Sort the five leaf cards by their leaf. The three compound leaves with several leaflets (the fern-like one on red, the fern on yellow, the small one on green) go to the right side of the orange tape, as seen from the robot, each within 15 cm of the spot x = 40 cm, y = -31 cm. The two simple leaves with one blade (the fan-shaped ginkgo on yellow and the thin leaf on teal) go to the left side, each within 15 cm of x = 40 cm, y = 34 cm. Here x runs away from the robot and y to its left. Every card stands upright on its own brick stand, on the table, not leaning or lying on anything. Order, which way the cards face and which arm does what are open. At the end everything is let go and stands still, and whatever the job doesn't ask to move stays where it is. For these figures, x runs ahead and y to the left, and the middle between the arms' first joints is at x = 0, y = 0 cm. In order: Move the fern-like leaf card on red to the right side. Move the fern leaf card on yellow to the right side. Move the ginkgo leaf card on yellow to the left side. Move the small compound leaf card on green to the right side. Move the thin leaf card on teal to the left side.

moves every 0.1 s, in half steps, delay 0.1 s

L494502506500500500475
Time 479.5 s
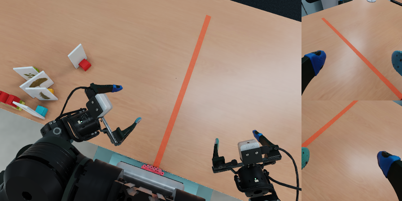C574 R558684284489547587597485520093e550644189 L489676303581530550553498415093e421643233

L487504511500498500474
L470510525497494505485
L461514534496490508500e479488524
L452518544495486510500e476486529
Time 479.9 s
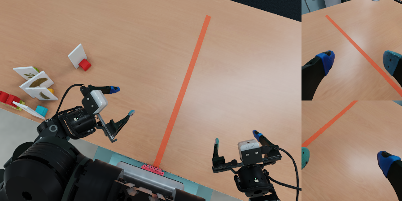C574 R558684284489547587597485520093e550644189 L485677306579532552556497417068e420643234

L448520545493484511500
L444520546495484510500
L445520548495484510500
L445520548493484511500
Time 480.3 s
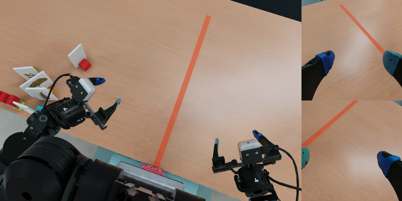C574 R558684284489547587597485520093e550644189 L474681315571540559565497424068e417641239

L447518548495486510500e487494530
L447518548495486510500e487494530
L446520546493484511500
L448518545495484510500
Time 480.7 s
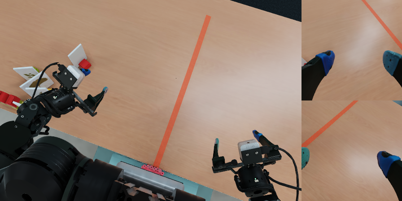C574 R558684284489547587597485520093e550644189 L463686323561547563573498431068e415641244

L452516544497486510500
L455514541496488508500
L458514538494488508500
L461514534494488508500
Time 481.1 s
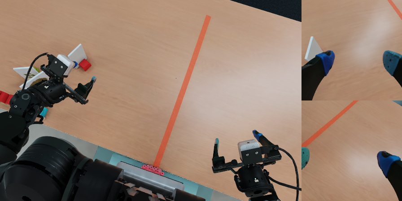C574 R558684284489547587597485520093e550644189 L453689332552553567579500439068e414642248

L464512531496490508500
L466512531496490506500
L468512530496490506500
L471512527496492506500
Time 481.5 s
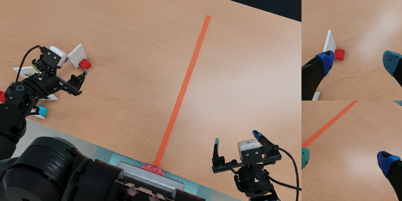C574 R558684284489547587597485520093e550644189 L445692338544558569584501445068e414642252

L472510524497492505500
L476510523497492505500
L478510522496494506500
L486504515
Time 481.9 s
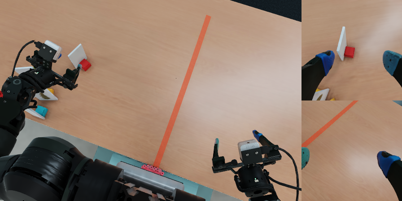C574 R558684284489547587597485520093e550644189 L439694342538561570587503450068e415643256

L487502513499496503500
L489506512
L491506511499498503500
L491504511
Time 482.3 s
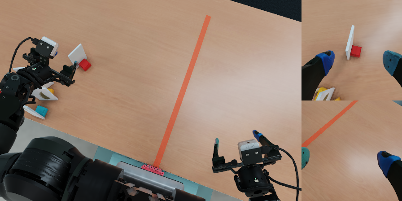C574 R558684284489547587597485520093e550644189 L436695345534562570588504453068e415644258

L493502511499498503500
L491502510
L492504509
L491504510
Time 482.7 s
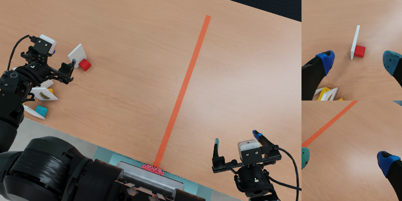C574 R558684284489547587597485520093e550644189 L434696346533563570589504455068e415644260

L498502507
L501498504
L503498503
L503498503
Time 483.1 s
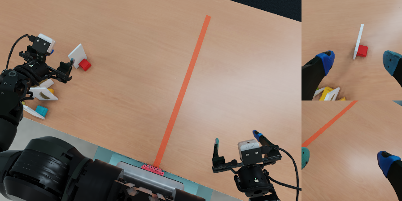C574 R558684284489547587597485520093e550644189 L433696347532564570589504455068e416644261

L503498503
L504498501
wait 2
R500500500500500500494 L503500501500500500494
R500500500500500500494 L503500501500500500494
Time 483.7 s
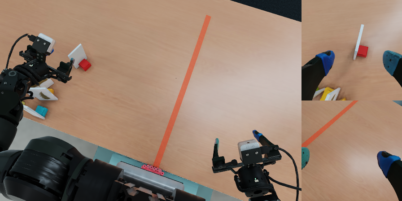C574 R558684284489547587597485520091e550644189 L433696347532564570589504455066e416644261

R500500500500500500488 L504508507497500503488
R500500500500500500488 L506516513493500504488
R500500500500500500488 L509532520482500508488
R500500500500500500488 L511544526473500513488
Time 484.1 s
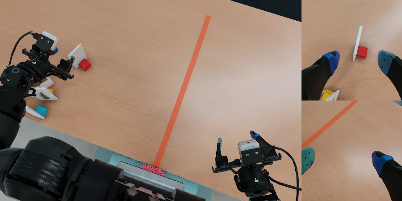C574 R558684284489547587597485520076e550644189 L434698349531567567588505453051e417645264

R500500500500500500488 L514552529482500508488
R500500500500500500488 L514558529491500503488
R500500500500500500488 L510552518494498500488
R500500500500500500488 L508534512497498497488
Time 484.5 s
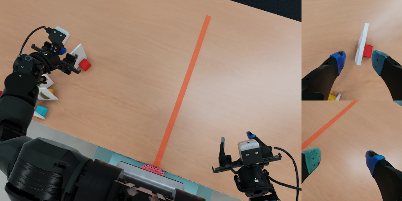C574 R558684284489547587597485520058e550644189 L436708354527576559588506452034e423649273

R500500500500500500488 L504518505499498498488
R500500500500500500488 L504512501499498498488
R500500500500500500491 L506506500499500498488
L504506499499500498490e497494503
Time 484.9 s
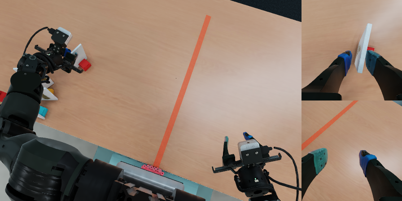C574 R558684284489547587597485520040e550644189 L436711355527576559588506453016e426650276

L504504499499500498493e495494504
L497502499499498503495
L503496503500498500495
L518492504
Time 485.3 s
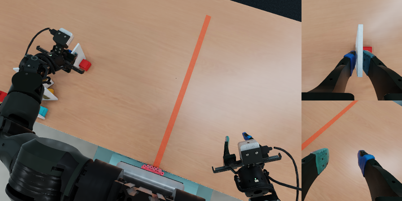C574 R558684284489547587597485520038e550644189 L437712355527576558588505452005e426650276

R499500503 L538484506
R497500503 L556476510502502499500
R491502510501494497500 L573472509511512501504
R486502515503492495500 L580474507517522501500
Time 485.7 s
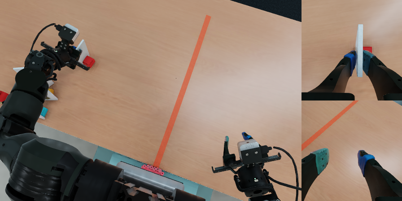C574 R557684284489547587597485521038e550644190 L443708357527576560587507452005e426650276

R484504520506484492500 L580478500518526502500
R481504524509478489500 L578480494518526504500
R477506527508474487500 L580480486518526504500
R474506528508472487500e539506529 L581482479518526502500
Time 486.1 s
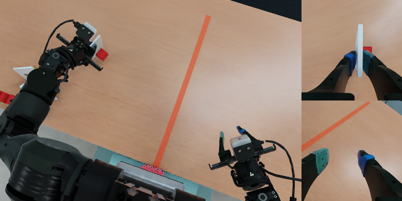C574 R554684288482544588592477531038e553646193 L457702359533569565578519440005e426651276

R475506527508472487500e543504532 L581484472518528502500
R477508527509472484500 L580486467518528502500
R478508529509472484500 L578488461518526502500
R478506529508472487500 L576488457518526502500
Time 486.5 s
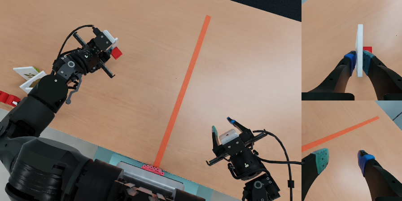C574 R548686293468541585582466547038e560648199 L470698355542561567565532431005e426652274

R475506527508472487500 L575488453518528502500
R475506527510472486500 L574490452516528503500
R475506527510472486500e532502544 L571492446515526501500
R478506529508472485500e533500546 L568492445515526501500
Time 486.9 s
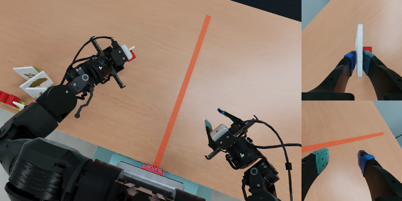C574 R543687298455539580567455559038e564650206 L483694348551553567550545426005e426652272

R480508528509472482500 L561496443513526502500
R478506529510472486500 L557494445513524502500
R477508527508472487500 L551496445513522500500
R475506527508472487500 L551498445511520501500
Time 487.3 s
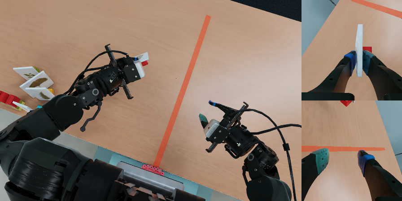C574 R538688304444540573548444568038e568651215 L493692340559547565536557426005e426653270

R476504529510472486500 L545500447509520501500
R476504529510472486500e514498554 L544498449508520499500
R476506529508474487500e515494556 L536500452508516499500
R478506529509472484500 L535500452506516500500
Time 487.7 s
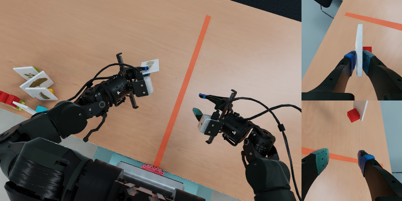C574 R533689308434542563528436572038e570652225 L500691332566543562525565428005e426653269

R478504529509472484500 L533502453506516500500
R477504531510474486500 L531500456506516500500
R478504529510474486500 L529502456504514499500
R477504527510474486500 L528500457504514499500
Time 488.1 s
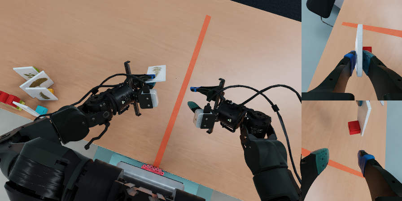C574 R528691313427545552507430571038e571652236 L505691326570541559516571431005e426653268

R481504525507480489500 L526502457504514499500
R482506523506484494500 L524502460504512499500
R482510517503492497500 L522502465501510497500
R482512515 L521502468499508496500
